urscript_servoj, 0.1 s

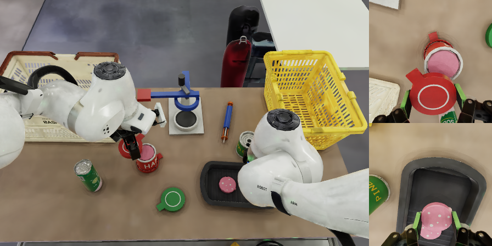R joints 5 -20 25 -160 13 141 101, 324 -231 53, 0 -1 -100, -98 -19 0, 55. L joints -30 -3 -2 -134 1 132 34, 423 148 98, 0 1 -100, -92 -40 0, 77. Camera -10 -4 864, 57 -2 -82, -2 -100 2
servoj([0.0836, -0.3519, 0.4417, -2.7871, 0.2187, 2.4581, 1.7657]) # right
rq_move(95) # right
servoj([-0.5172, -0.0522, -0.0425, -2.3397, 0.0242, 2.2959, 0.5984]) # left
rq_move(31) # left

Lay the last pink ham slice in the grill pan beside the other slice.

servoj([0.0812, -0.3572, 0.4261, -2.8045, 0.2198, 2.4694, 1.7413]) # right
rq_move(213) # right
servoj([-0.5170, -0.0502, -0.0430, -2.3357, 0.0218, 2.2924, 0.5996]) # left
rq_move(148) # left
